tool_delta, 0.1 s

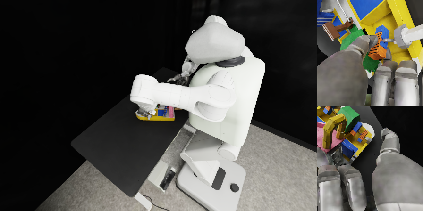R 100 770 918, -83 18 -53, -31 -93 17, 93, tips -62 -46 199, -62 -158 197, -24 -79 96, -4 -83 91, 16 -88 80. L -69 863 727, 46 85 25, -88 47 2, 18, tips -42 81 195, -42 107 195, -25 76 100, -5 79 94, 14 83 85. Camera 935, 0 74 67, 100 0 0

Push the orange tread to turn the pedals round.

R500500500500500500502t500500500i500500500r500500500l500500500 L500503497500500500482t500500500r500500500
